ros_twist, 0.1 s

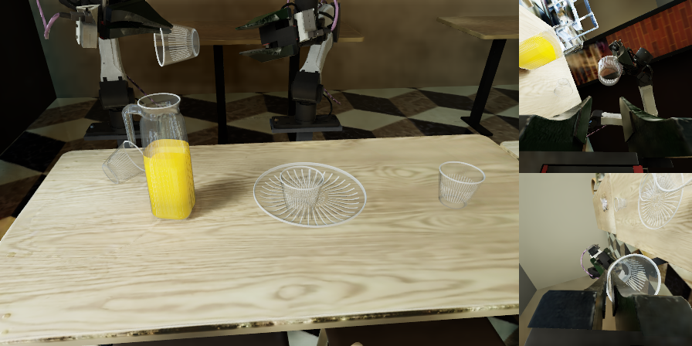R 260 -80 345, 40 85 -33, -18 -28 -94, 6. L 183 83 301, 67 -73 13, -34 -15 93, 48. Camera 1065 38 500, -85 7 -53, 9 100 0

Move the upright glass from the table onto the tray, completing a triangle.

right_twist: {linear: {x: 0.025, y: 0.211, z: -0.127}, angular: {x: -0.82, y: -0.94, z: 0.68}}
right_gripper: {position: 0.000}
left_twist: {linear: {x: 0.054, y: 0.139, z: -0.065}, angular: {x: 0.34, y: 0.32, z: 0.26}}
left_gripper: {position: 0.032}
